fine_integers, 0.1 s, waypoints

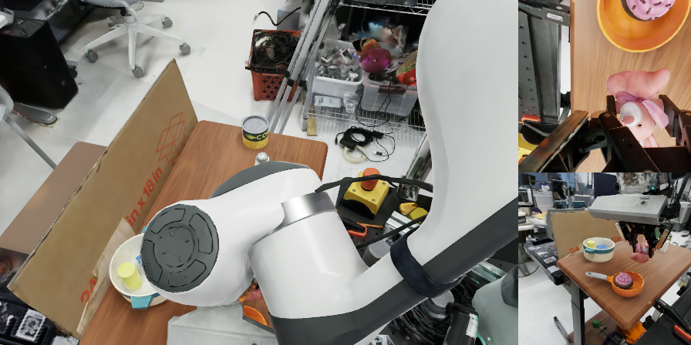R 444 122 99, -1 -37 -93, 97 22 -9, 44. Camera 334 362 683, 22 -60 -77, -94 -35 0
44405,12166,9875,17781,22698,-4358,4391

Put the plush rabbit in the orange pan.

44022,13193,10352,18986,20325,-4872,395
